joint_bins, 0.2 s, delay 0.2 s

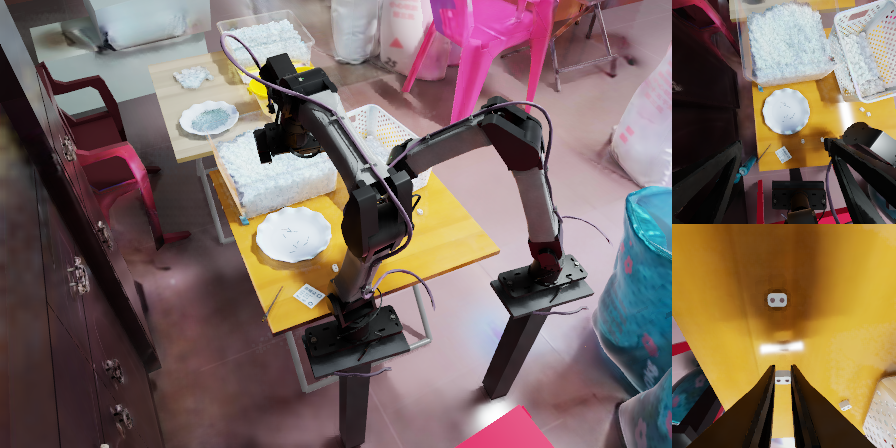R joints 53 115 75 -49 0 -41, 217 59 38, 1 1 -100, 100 7 1, 15. L joints 13 74 91 -79 5 12, 274 275 319, 47 1 -88, -1 -100 -1, 90. Camera -559 448 991, 66 -21 -72, -31 -95 -1

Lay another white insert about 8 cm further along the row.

128 128 128 128 128 128 36 128 128 128 128 128 128 255
